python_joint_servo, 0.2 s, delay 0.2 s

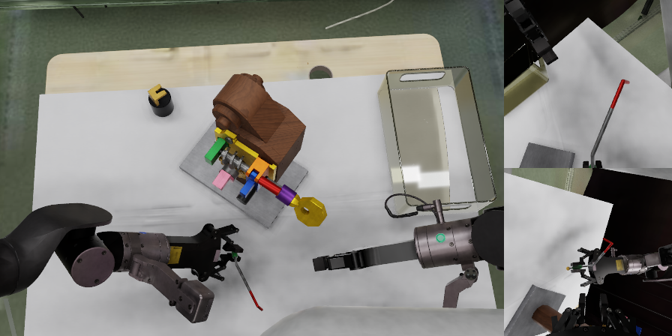R joints 65 60 -121 -103 -68 -16 -28, 234 -47 162, -5 90 -44, -24 42 88, 18. L joints -63 53 125 -93 -4 -21 0, 270 90 68, 8 -78 -62, -82 30 -48, 9. Camera 112 64 964, 32 -1 -95, -3 -100 0
right.servo_j([1.138, 1.040, -2.115, -1.801, -1.181, -0.276, -0.487])
right.gripper.move(0.018)
left.servo_j([-1.094, 0.923, 2.190, -1.628, -0.065, -0.366, -0.007])
left.gripper.move(0.009)

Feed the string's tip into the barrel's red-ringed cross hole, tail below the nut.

right.servo_j([1.095, 1.139, -2.126, -1.899, -1.305, -0.056, -0.474])
right.gripper.move(0.019)
left.servo_j([-1.145, 1.019, 2.162, -1.568, -0.159, -0.444, -0.216])
left.gripper.move(0.000)
